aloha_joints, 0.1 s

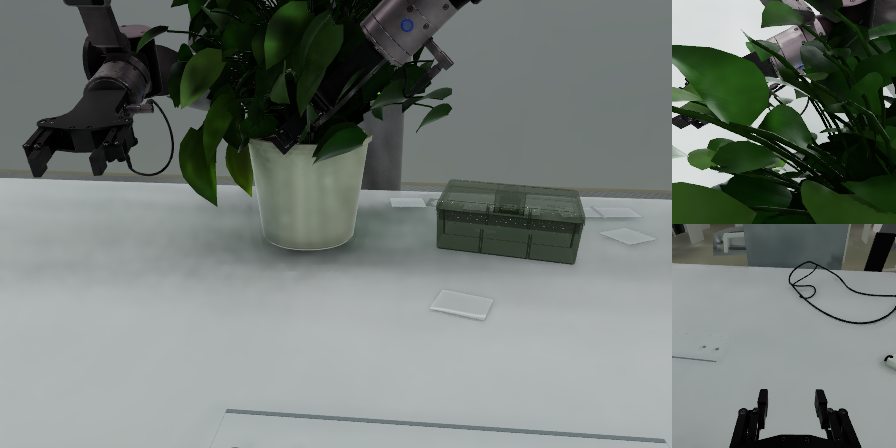R joints 0 10 0 -101 9 26 7, 566 -236 133, 95 14 -27, 14 -99 -2, 45. L joints -73 26 87 -70 -40 18 -57, 453 -57 133, -12 -70 -71, -98 17 -1, 8. Camera 1047 41 245, -94 -7 -32, -8 100 1
[-1.283, 0.446, 1.512, -1.225, -0.701, 0.315, -0.988, 0.11, 0.001, 0.167, 0.005, -1.765, 0.162, 0.456, 0.118, 0.64]

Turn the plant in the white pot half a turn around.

[-1.233, 0.560, 1.470, -1.410, -0.768, 0.473, -0.795, 0.00, 0.001, 0.188, -0.011, -1.765, 0.189, 0.453, 0.098, 0.61]
